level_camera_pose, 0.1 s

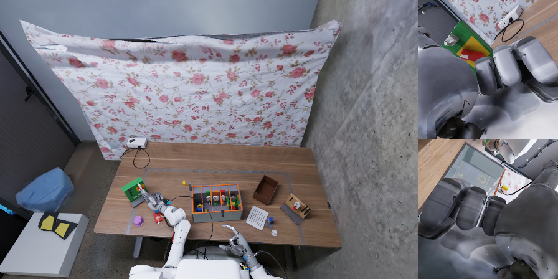R 49 1195 344, -99 1 17, -17 -13 -98, 94, tips -65 -110 234, -63 -222 232, -22 -137 133, -3 -139 130, 16 -145 125. L -416 1193 628, -38 -49 78, -30 87 39, 93, tips -88 112 220, -91 222 217, -35 144 124, -15 144 123, 4 153 118. Camera 1332, -1 76 65, 100 2 0
R512799336401501517483487402094t500500500i500500500m500500500r500500500l500500500 L396798407462451578470587539093t500500500i500500500m500500500r500500500l500500500

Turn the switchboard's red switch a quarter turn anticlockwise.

R512799336401501517483486402094 L399796409462451579470587540093
